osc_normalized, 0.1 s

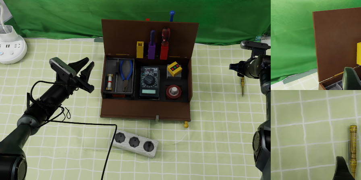R 549 -352 86, 39 -2 -92, -7 -100 -1, 28. L 473 193 205, 84 -52 -14, -52 -85 0, 23. Camera 11 9 1027, 42 3 -91, 7 -100 0

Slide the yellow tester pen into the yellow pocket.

[0.010, -0.017, -0.006, -0.004, 0.009, -0.002, 0.42, 0.000, 0.000, 0.000, 0.000, 0.000, 0.000, 0.54]
